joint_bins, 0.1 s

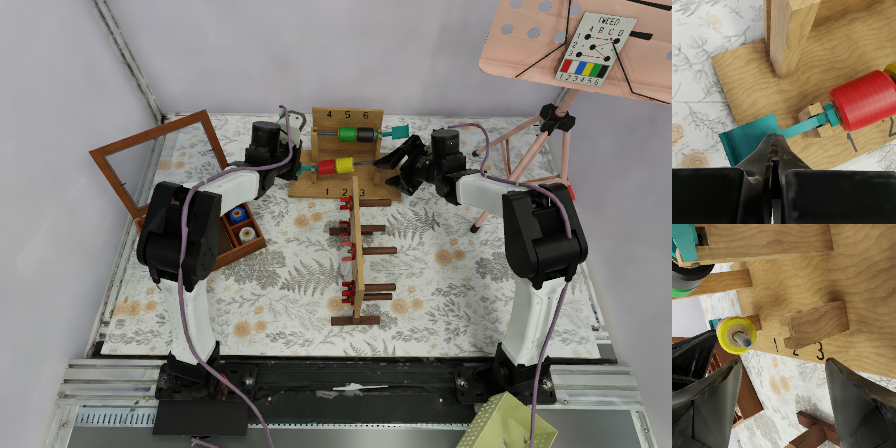R joints 14 119 74 10 -22 60, 491 -78 91, 64 56 -53, -21 -53 -82, 61. L joints -15 115 74 7 10 2, 514 144 85, 74 -37 -55, -41 -91 6, 0. Camera -125 44 896, 50 0 -87, 1 -100 1

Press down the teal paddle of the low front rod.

128 128 128 127 128 128 178 128 128 128 128 128 128 0
